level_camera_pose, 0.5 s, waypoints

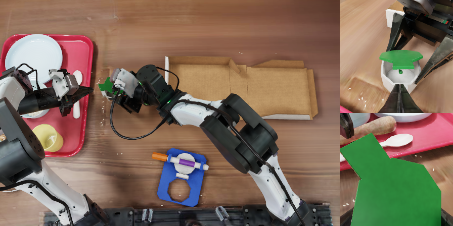R -169 859 332, -82 48 30, 34 0 94, 63. L -241 806 310, 83 42 36, 39 1 -92, 0. Camera 905, -1 96 29, 100 1 0
R458715333418548530534500594063 L440702328583542536539501408000

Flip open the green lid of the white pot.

R459716335419549533538500592052 L438704327583544535539500408000
